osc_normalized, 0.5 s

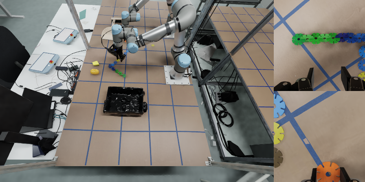R 564 -109 44, 0 0 -100, 87 -49 0, 38. L 596 333 175, 0 0 -100, 82 -57 0, 44. Camera 460 1130 1018, -3 -48 -88, -100 -1 5

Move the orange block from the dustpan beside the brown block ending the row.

[-0.343, 0.068, -0.071, 0.000, 0.001, -0.078, 0.22, 0.000, 0.000, 0.000, 0.000, 0.000, 0.000, 0.00]
